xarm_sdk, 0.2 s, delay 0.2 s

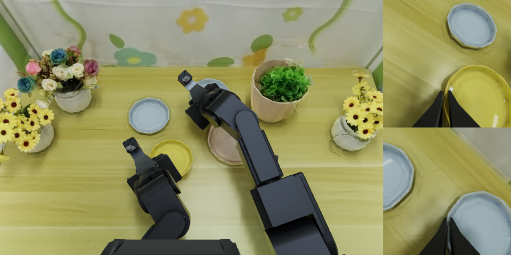R 541 -23 30, 55 36 -75, 70 -69 18, 4. L 362 83 33, 62 21 -76, 51 -84 19, 7. Camera 83 -13 757, 47 0 -88, 0 -100 0
right.set_servo_cartesian([541.0, -23.4, 29.5, 166.4, -39.1, 53.9])
right.set_gripper_position(35)
left.set_servo_cartesian([361.9, 83.1, 32.6, 166.2, -38.8, 39.8])
left.set_gripper_position(62)

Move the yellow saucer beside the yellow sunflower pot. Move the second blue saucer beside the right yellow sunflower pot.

right.set_servo_cartesian([551.3, -26.6, 49.5, 163.8, -41.1, 55.5])
right.set_gripper_position(0)
left.set_servo_cartesian([370.5, 81.4, 48.3, 164.1, -41.2, 40.8])
left.set_gripper_position(0)
